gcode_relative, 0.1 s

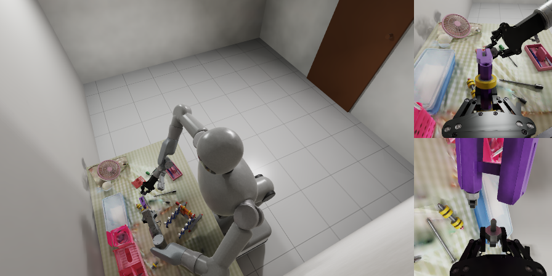R 431 -300 196, 81 31 -49, 57 -27 77, 21. L 445 -144 244, 9 -93 -35, -100 -10 0, 15. Camera 327 463 1615, -26 -56 -79, -90 43 0

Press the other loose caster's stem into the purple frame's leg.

T1 G91 G1 X-1.8 Y1.4 Z0.1 A0.5 B-0.1 C-0.1 S0.0
T2 G91 G1 X0.0 Y0.0 Z0.0 A0.0 B0.0 C0.0 S0.0
